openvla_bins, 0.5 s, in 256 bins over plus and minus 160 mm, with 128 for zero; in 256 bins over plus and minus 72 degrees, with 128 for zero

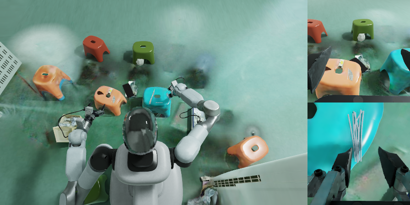R 167 -64 1624, -14 14 98, 89 -41 19, 35. L -402 2 1234, 23 -71 67, 97 20 -11, 92. Camera 1678, 1 -46 -89

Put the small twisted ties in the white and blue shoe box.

121 129 137 128 128 128 101 128 128 128 128 128 128 255
